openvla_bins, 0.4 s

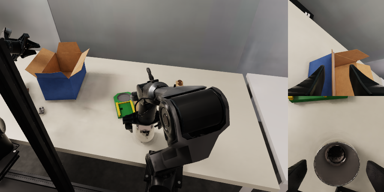R 5 116 738, -4 58 81, 99 -9 11, 97. L -529 -229 958, 52 -13 84, 66 -56 -50, 40. Camera 630, 1 -77 -64

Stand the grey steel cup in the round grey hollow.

128 135 136 128 128 128 248 128 128 128 128 128 128 101
